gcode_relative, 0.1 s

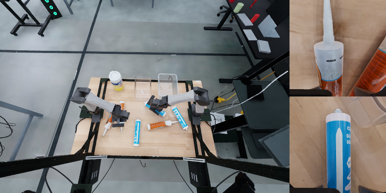R 29 -117 32, 18 23 -96, 86 -52 3, 73. L -11 241 37, 1 6 -100, -9 99 6, 73. Camera -291 23 1052, 41 0 -91, 2 -100 2

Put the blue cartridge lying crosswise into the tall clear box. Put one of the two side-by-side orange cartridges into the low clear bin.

T1 G91 G1 X0.1 Y1.8 Z-2.5 A0.3 B0.0 C0.0 S72.7
T2 G91 G1 X0.0 Y0.3 Z-3.4 A-0.2 B0.1 C-0.1 S73.3
